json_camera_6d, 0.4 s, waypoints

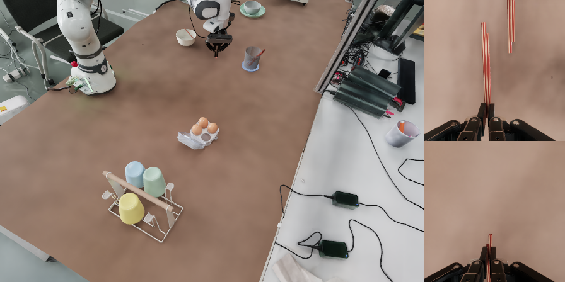R 24 -481 1352, -7 55 83, -99 3 -11, 7. L 41 -638 1457, -9 57 82, -99 2 -12, 8. Camera 871, 6 -57 -82
{"right": {"position": [0.024, -0.481, 1.352], "rotation": [0.084, 0.836, -0.543, -0.994, 0.031, -0.106], "gripper": 0.007}, "left": {"position": [0.041, -0.638, 1.457], "rotation": [0.080, 0.820, -0.567, -0.993, 0.016, -0.116], "gripper": 0.008}}

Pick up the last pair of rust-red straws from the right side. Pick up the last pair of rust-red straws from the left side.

{"right": {"position": [0.036, -0.465, 1.369], "rotation": [0.068, 0.819, -0.570, -0.995, 0.017, -0.095], "gripper": 0.007}, "left": {"position": [0.040, -0.639, 1.449], "rotation": [0.072, 0.820, -0.568, -0.995, 0.022, -0.095], "gripper": 0.007}}
